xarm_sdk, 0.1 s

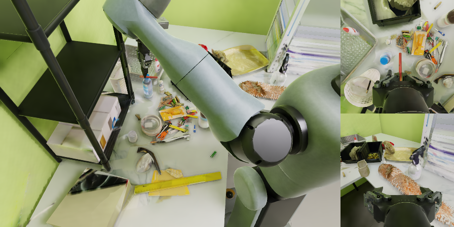R 300 -321 128, 78 24 -57, 27 -96 -4, 103. L 543 345 198, -5 9 -99, -99 -15 4, 8. Camera -179 441 875, 58 -17 -80, -28 -96 0
right.set_servo_cartesian([300.1, -321.4, 128.2, -176.5, -55.0, 13.0])
right.set_gripper_position(850)
left.set_servo_cartesian([542.8, 345.0, 197.6, 177.7, 5.8, -81.4])
left.set_gripper_position(64)

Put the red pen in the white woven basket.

left.set_servo_cartesian([567.6, 354.8, 208.1, 177.8, 8.4, -81.3])
left.set_gripper_position(0)
